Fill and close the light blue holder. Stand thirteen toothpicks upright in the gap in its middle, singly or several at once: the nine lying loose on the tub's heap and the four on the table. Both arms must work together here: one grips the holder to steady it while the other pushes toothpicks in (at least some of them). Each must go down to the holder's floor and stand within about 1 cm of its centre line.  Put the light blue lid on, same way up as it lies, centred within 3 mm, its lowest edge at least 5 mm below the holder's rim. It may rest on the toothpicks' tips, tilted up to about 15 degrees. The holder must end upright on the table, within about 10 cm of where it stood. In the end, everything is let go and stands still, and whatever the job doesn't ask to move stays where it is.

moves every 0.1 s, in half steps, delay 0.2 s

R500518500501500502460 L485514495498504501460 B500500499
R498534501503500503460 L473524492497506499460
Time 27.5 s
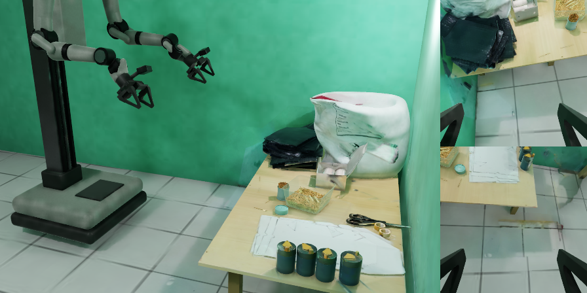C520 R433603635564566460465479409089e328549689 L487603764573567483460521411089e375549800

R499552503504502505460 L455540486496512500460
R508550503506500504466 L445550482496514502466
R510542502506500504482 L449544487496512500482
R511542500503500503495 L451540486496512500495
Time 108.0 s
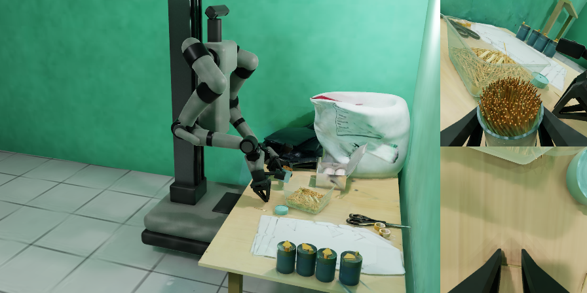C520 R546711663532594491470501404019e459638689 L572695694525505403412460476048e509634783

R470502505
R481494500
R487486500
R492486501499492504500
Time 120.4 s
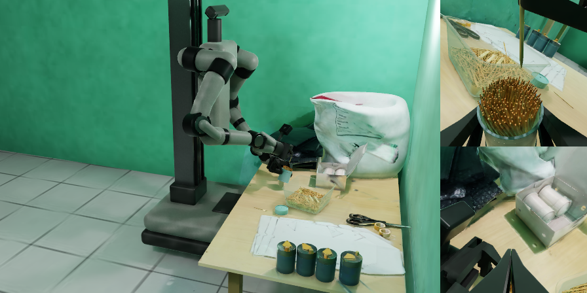C520 R578674701571544555561500421001e477618631 L572695694525505403412460476048e509633783

hold
hold
hold
R499510496
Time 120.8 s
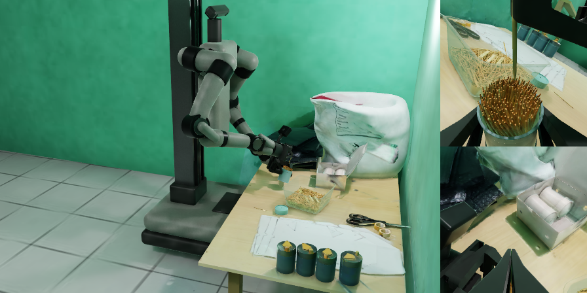C520 R578675702572542555561501420001e477620632 L572695694525505403412460476048e509633783

R494520496
R488528496
R489524498
R491516499
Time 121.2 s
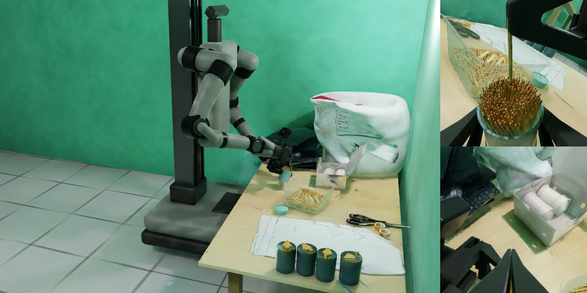C520 R578678700573542554560500420001e476620633 L572695694525505403412460476048e509633783

R494512500
R494512500
R493514498
R491514499
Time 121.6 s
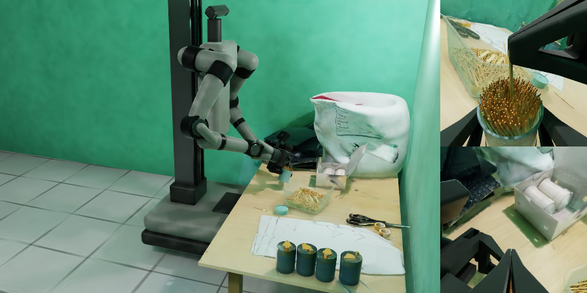C520 R577681699573542554560500420001e476621633 L572695694525505403412460476048e509633783

R494514500
R494512500
R496504501
hold
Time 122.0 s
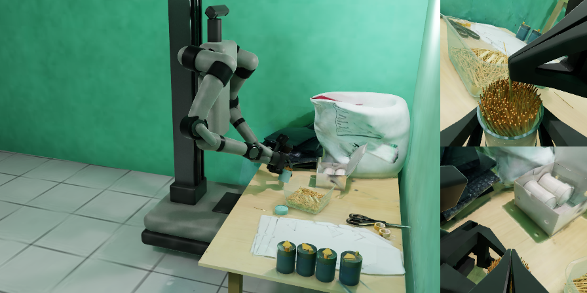C520 R576684699573542554560500420001e475621634 L572695694525505403412460476048e509633783

hold
hold
hold
hold
hold
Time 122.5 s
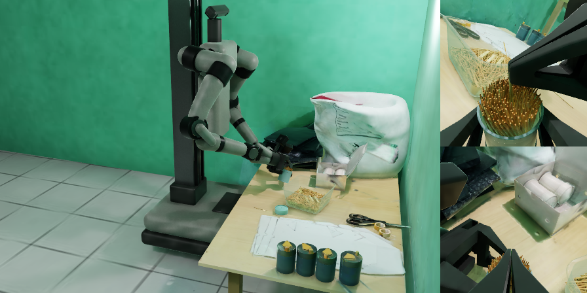C520 R575684699572542555560500420001e475621634 L572695694525505403412460476048e509633783

hold
hold
R500500500500500500515
R500500500500500500515
R500498500500500500510
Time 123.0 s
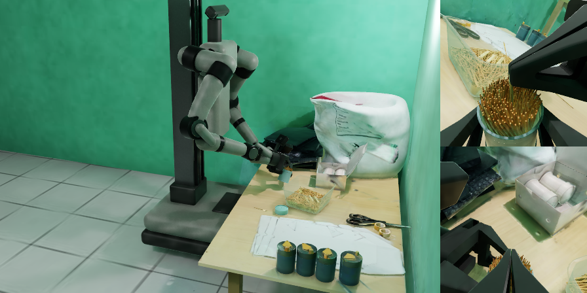C520 R575684699572542555560500420005e475621634 L572695694525505403412460476048e509633783

hold
hold
hold
R494482494
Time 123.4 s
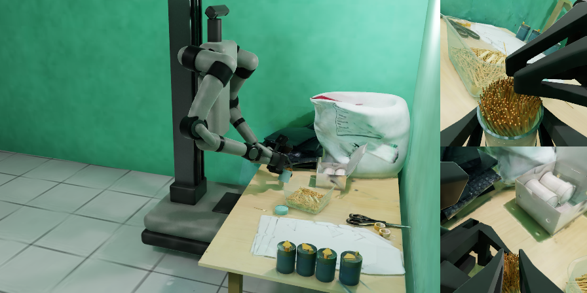C520 R575684699572542555560500420014e475621634 L572695694525505403412460476048e509633783

R487466488498500501500
R488468472488492507500
R492484460479486512500
R506494453474480511500
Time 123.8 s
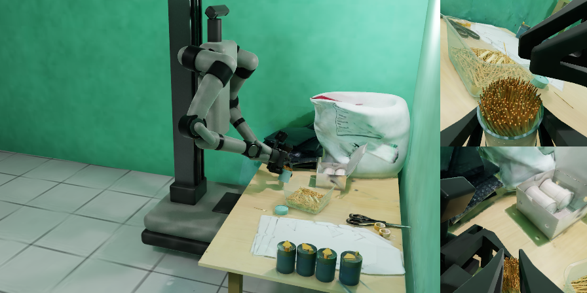C520 R573679697569546556564498423014e476617630 L572695694525505403412460476048e509633783

R512504457472478512500
R512510462471478513500
R512510462471478513500
R515510458471478513500
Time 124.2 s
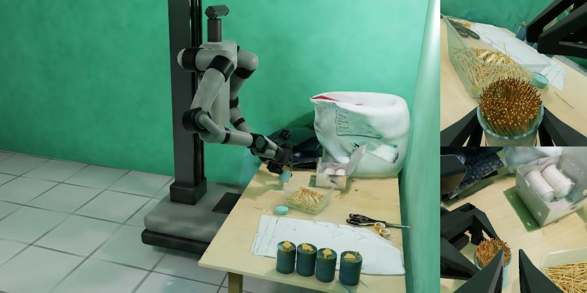C520 R575679690558559556574492433014e480611624 L572695694525505403412460476048e509633783

R514512457471478513500
R516508462472478510500
R517506464472478510500
R516508462471480513500
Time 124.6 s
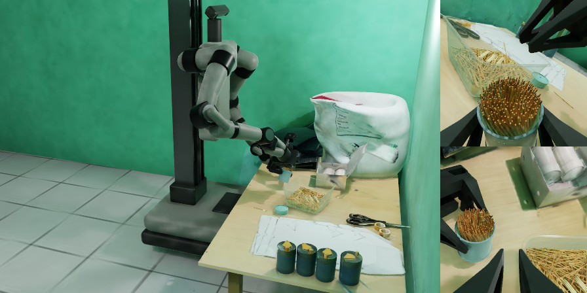C520 R577682682543575551585487448014e487605622 L572695694525505403412460476048e509633783

R518506462470480511500
R518504462472478510500
R518506462472478512500
R519506459472480510500
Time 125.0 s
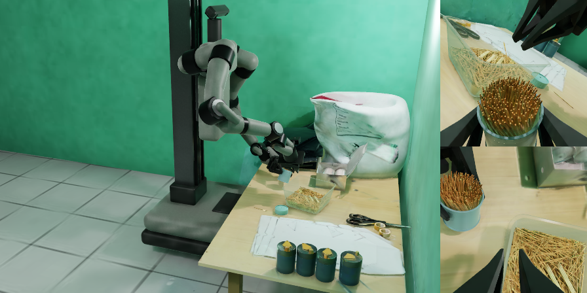C520 R579685675528587541593486466014e495601621 L572695694525505403412460476048e509633783

R520504463472480510500
R517504464472478512500
R518504462472478510500
R520502461472478510500
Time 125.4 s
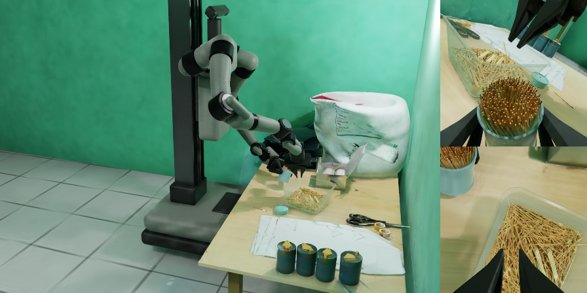C520 R582688668514595526598490483014e503597622 L572695694525505403412460476048e509633783

R519502465472478510500
R519506472476478509500
R516510479479480508500
R510508486485488505500
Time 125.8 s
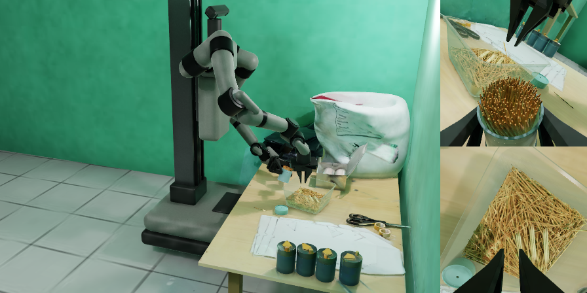C520 R585690659503600507600497501014e512595625 L572695694525505403412460476048e509633783

R506508498492494503500
R504510501
R500512500498496501500
R497514499
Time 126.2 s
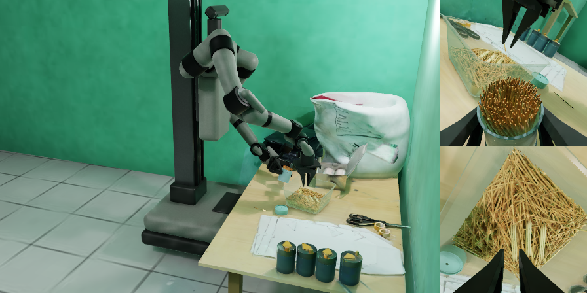C520 R586692658501600502600499505014e515595628 L572695694525505403412460476048e509633783

R498516501498498501500
R497518503
R498512505498498501500
R499506504
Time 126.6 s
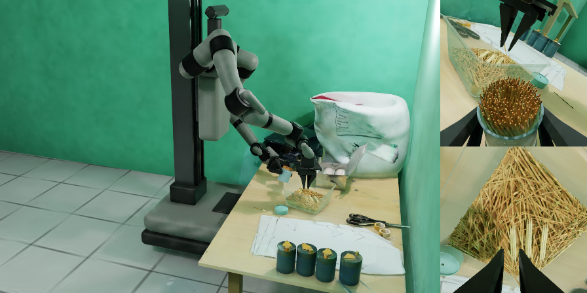C520 R586695657500600501600500506014e516596629 L572695694525505403412460476048e509633783

hold
hold
hold
hold
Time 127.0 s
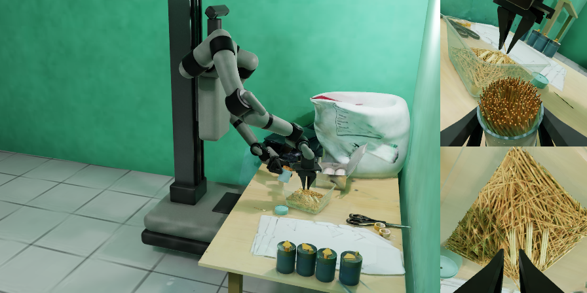C520 R586696658500600500600500507014e516597630 L572695694525505403412460476048e509633783

R501512502
R503518503500496500500
R504518505
R506510504
R507506502
R508508499
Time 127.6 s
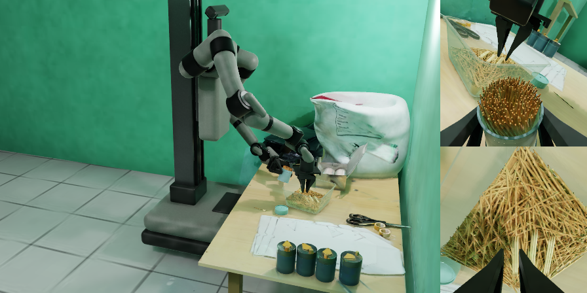C520 R585700658499600500600501509014e517598631 L572695694525505403412460476048e509633783

R506512500
R504512501
R505506502
R506500500
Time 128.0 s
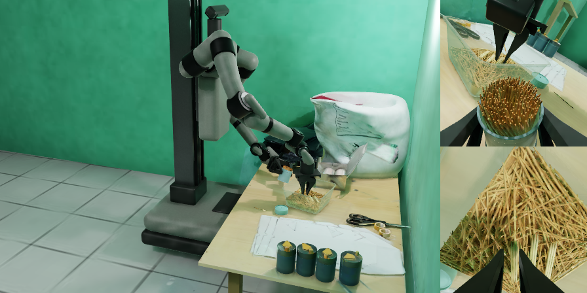C520 R586702658499600500600501509014e517599632 L572695694525505403412460476048e509633783

R508496499
R508496499
R506496500
R506496500
R504498499
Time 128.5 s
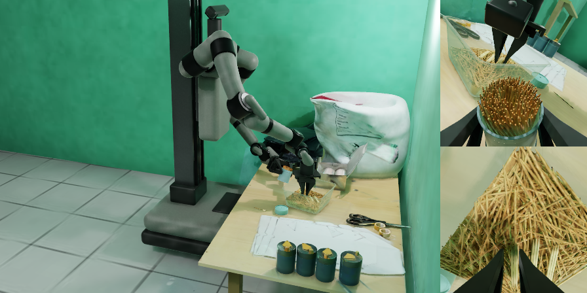C520 R586703658499600500600501509015e517600632 L572695694525505403412460476048e509633783

hold
hold
hold
hold
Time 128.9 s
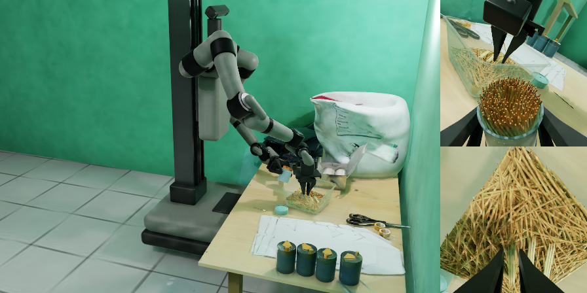C520 R586702658500600500600500508015e518600633 L572695694525505403412460476048e509633783

R500502500
R500506500
R500508500
R501510502
R501508502
R501508502
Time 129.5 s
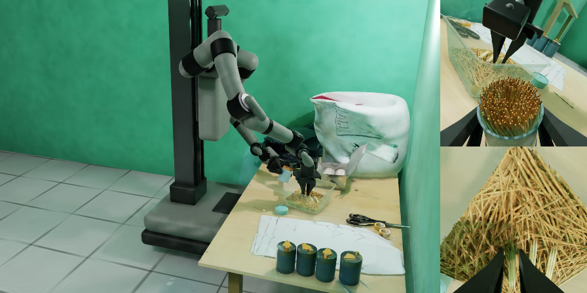C520 R586704658500600500600500508015e518601633 L572695694525505403412460476048e509633783

R499508503
R499506503
R496504501
R496504501
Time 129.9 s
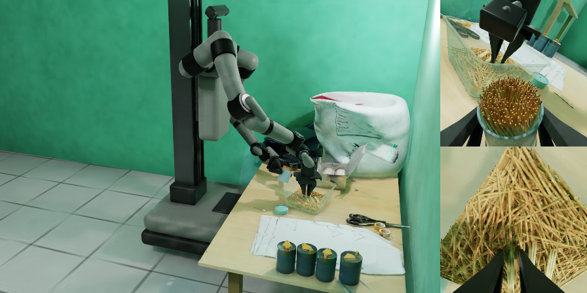C520 R587705658500600500600500508015e518601634 L572695694525505403412460476048e509633783

R496504501
R496504501
R494504502
R496504501
R496504501
R494504502
R494504502
R496504501
R496504501
R496504501500500500495
R494504502500500500495
R494504502500500500494
R494504500501500502495
R494504500501500502495
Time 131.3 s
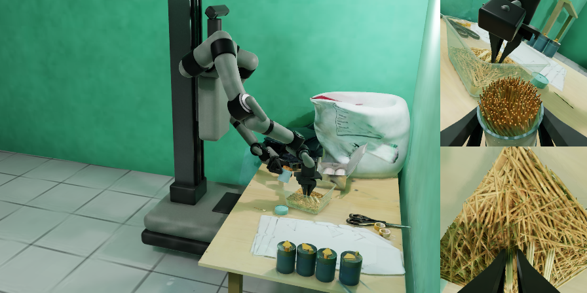C520 R588704658501600500600499508008e518601634 L572695694525505403412460476048e509633783

R492504501501500502495
R494504500501500502495
R494504500501500502495
R494482502503500501506
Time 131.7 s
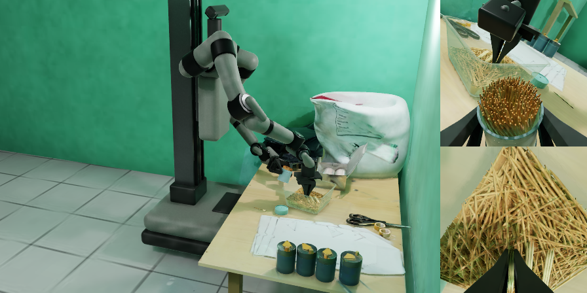C520 R588705658501600500600499508005e518601633 L572695694525505403412460476048e509633783

R493462505503502501500
R495448517513512495500
R505440519519520489500
R510444516522524484500
R505454519524526485500
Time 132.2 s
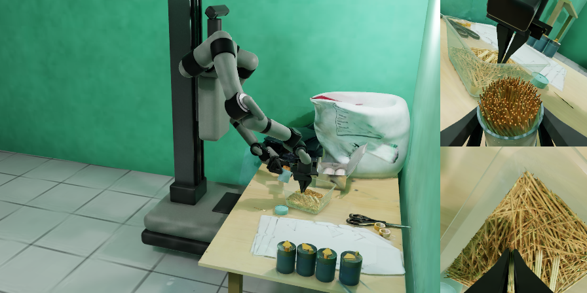C520 R585698664503599510600497503005e514600630 L572695694525505403412460476048e509633783

R497462527528526488500
R499462526528526488500
R503458525525526487500
R501458525525526487500
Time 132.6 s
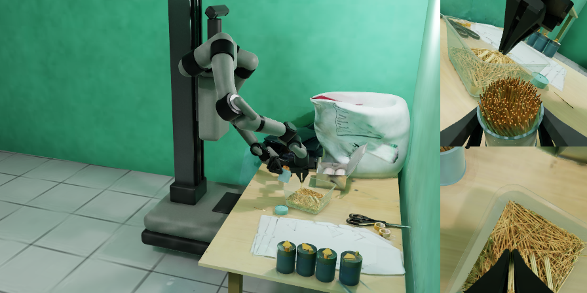C520 R584691671515595529598489484005e506600625 L572695694525505403412460476048e509633783

R498460529527526486500
R497462527527526486500
R493464528526526489500
R494462530526526489500
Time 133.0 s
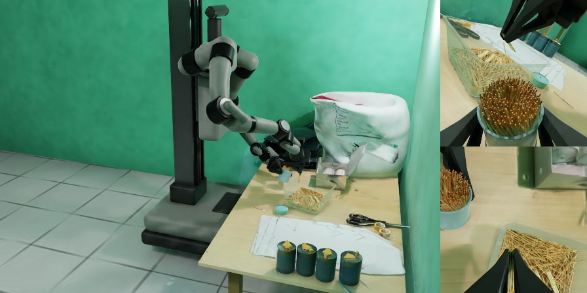C520 R583683680532584544591486462005e496603623 L572695694525505403412460476048e509633783

R493460532527526486500
R490462531527524486500
R483464536528524488500
R484462538527524486500
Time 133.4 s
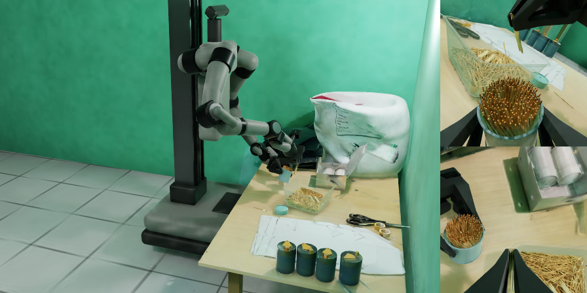C520 R580678687545573552583487446005e488607623 L572695694525505403412460476048e509633783

R485462540529524485500
R486468533525522487500
R492478518516514492500
R504484516514514493500
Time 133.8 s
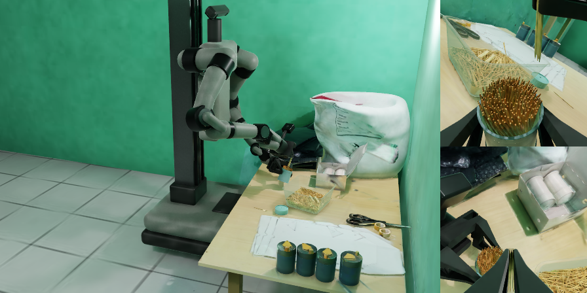C520 R576672696560557556572493431005e480611625 L572695694525505403412460476048e509633783

R517486517514516491500
R516490522516514490500
R516488513510508492500
R518492502504506494500
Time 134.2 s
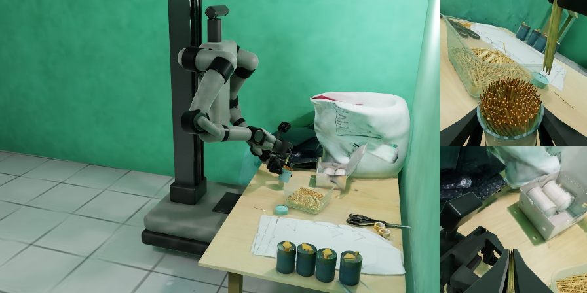C520 R575671701567548556565498424005e477615628 L572695694525505403412460476048e509633783

R523492500504506494500
R524494502504506494500
R522496503504506494500
R524492502504506494500
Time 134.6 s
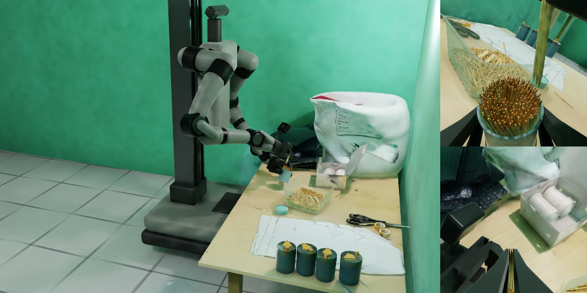C520 R577673703569545556563501422005e476619631 L572695694525505403412460476048e509633783

R521492499502506495500
R518488496501504496500
R514488493
R516488490
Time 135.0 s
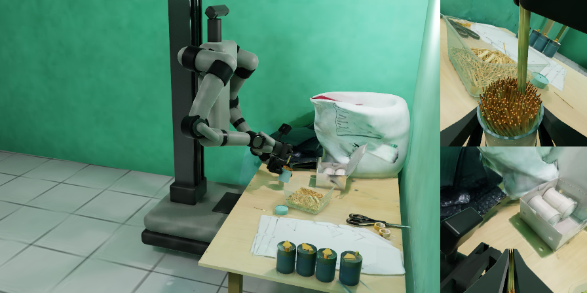C520 R578673704571543556561502421005e476620633 L572695694525505403412460476048e509633783

R514488491
R514488493
R511488494
R509490495
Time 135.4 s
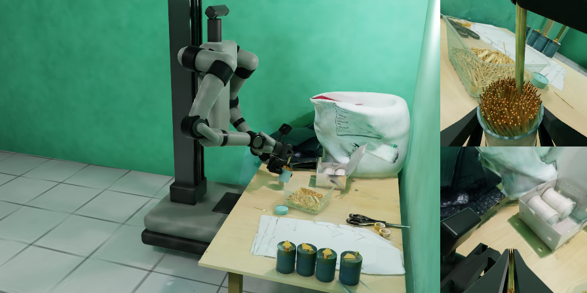C520 R578673703571543555561502420005e476620633 L572695694525505403412460476048e509633783

R507494495
R503496497
R502496499
hold
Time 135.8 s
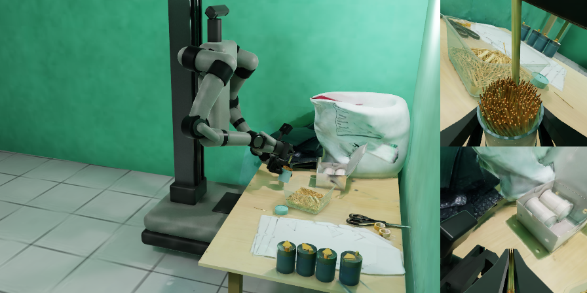C520 R579673703572543555560501420005e476620633 L572695694525505403412460476048e509633783

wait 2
R499506498
R499514496
R494522496
R488526496
R483530500
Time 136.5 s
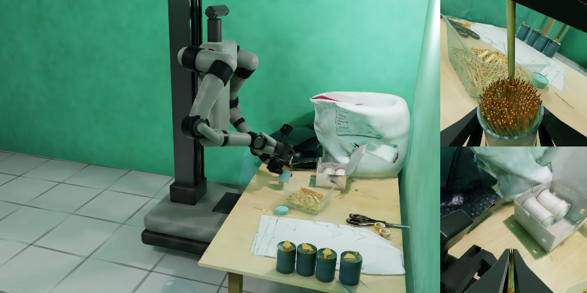C520 R580674701573542554560499420005e476621633 L572695694525505403412460476048e509633783

R481532501
R484528502
R487524500
R488518502
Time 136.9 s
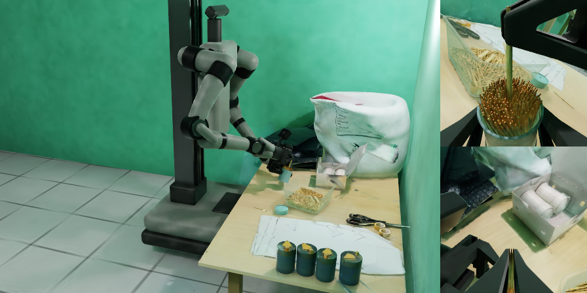C520 R578679700573542554559500420005e476621634 L572695694525505403412460476048e509633783

R487518500
R487518500
R487520500
R490516502
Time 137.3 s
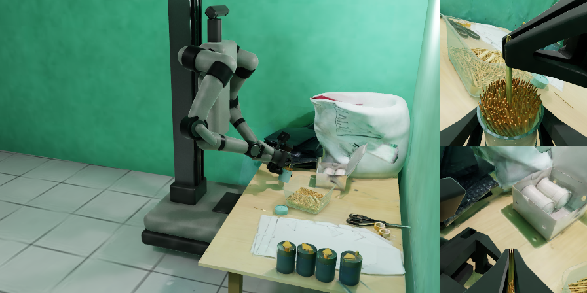C520 R577682699573542554560500420005e475622634 L572695694525505403412460476048e509634783

R493510505
R494504506
R493504505
R493504505
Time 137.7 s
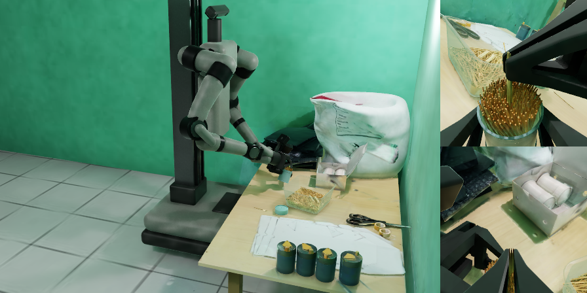C520 R577683698573542554560500420005e475622635 L572695694525505403412460476048e509634783

R493504505
R493504505
R497502503
hold
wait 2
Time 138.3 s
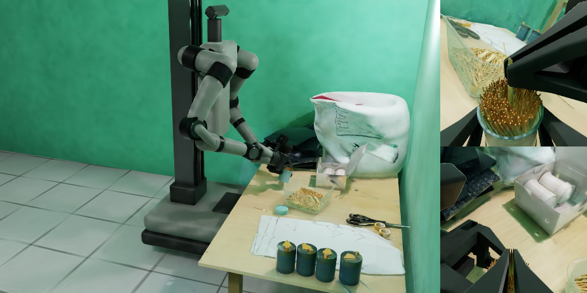C520 R576684699572543554560500420005e474622635 L572695694525505403412460476048e509634783

hold
R500498500500500500514
R498498501500500500510
R500498500500500500505
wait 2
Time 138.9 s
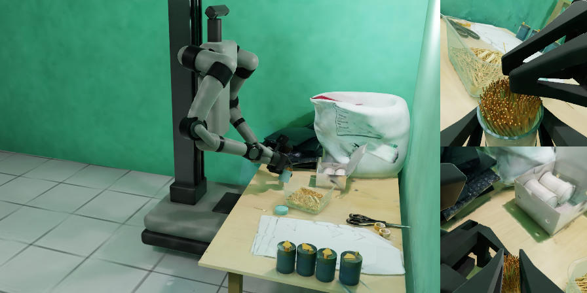C520 R576684699572543555560500420015e474622635 L572695694525505403412460476048e509634783

hold
R494482494
R487466488498498501500
R490468474487492505500
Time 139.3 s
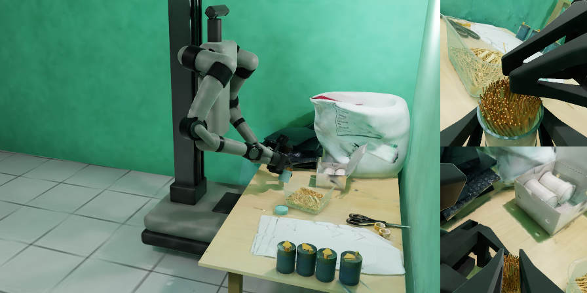C520 R576681699572541555561500421015e474620633 L572695694525505403412460476048e509634783

R496484459478486510500
R511494455474480511500
R515504460473478514500
R515510465471478513500
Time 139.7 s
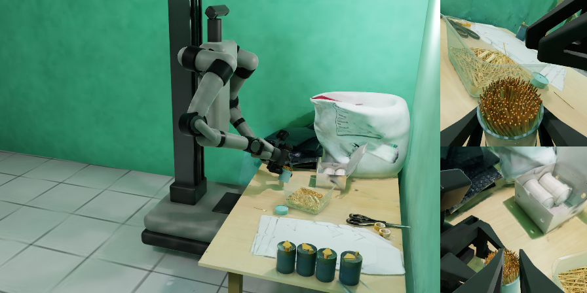C520 R576679693563553556569494428015e477614627 L572695694525505403412460476048e509634783

R517510464471478513500
R518512462471478513500
R522508462472478510500
R521506465472478510500
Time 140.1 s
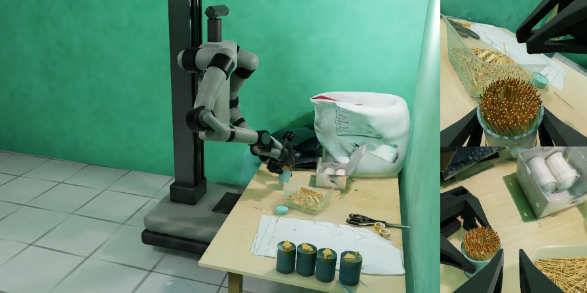C520 R578682686548570553581488442015e485609624 L572695694525505403412460476048e509634783

R521506465472478512500
R522506467472478512500
R523506464472480510500
R523506464472480510500
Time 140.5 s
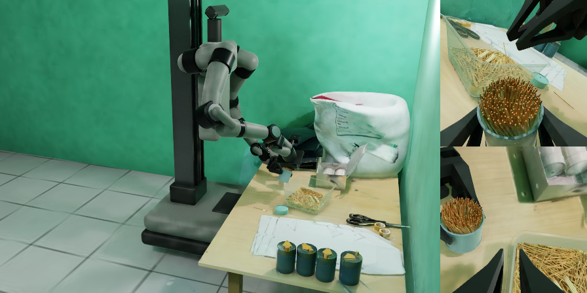C520 R581684680535581547589486457015e492605623 L572695694525505403412460476048e509634783

R521506465471478513500
R523504464471478513500
R527502463472480510500
R525502463472480510500
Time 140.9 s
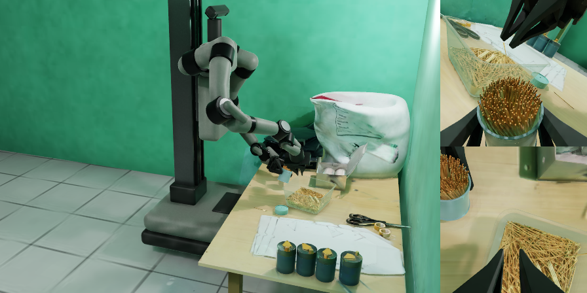C520 R584687673520592534596488475015e502601623 L572695694525505403412460476048e509634783

R523504464472478510500
R524502468474478510500
R524502468474478510500
R520506474474478510500
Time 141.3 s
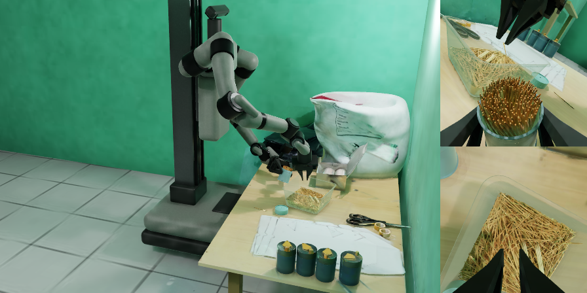C520 R588689665509598517599493491015e511598626 L572695694525505403412460476048e509634783

R518510481477480508500
R514506491487486505500
R509506497494494502500
R503510497
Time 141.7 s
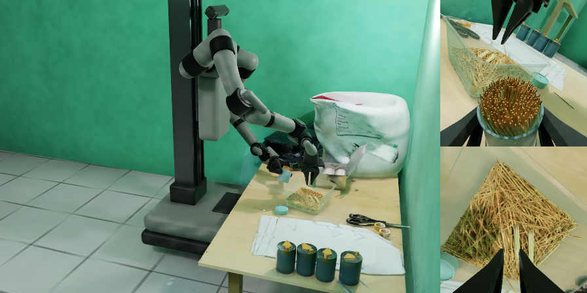C520 R591692661501600504600499504015e517596630 L572695694525505403412460476048e509634783

R499514498496498501500
R500512500
R498516505498496501500
R498518505
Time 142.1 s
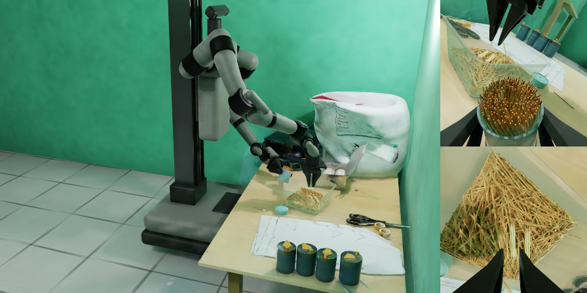C520 R592694659501600501600499505015e519597631 L572695694525505403412460476048e509634783

R497514503
R498506505
hold
hold
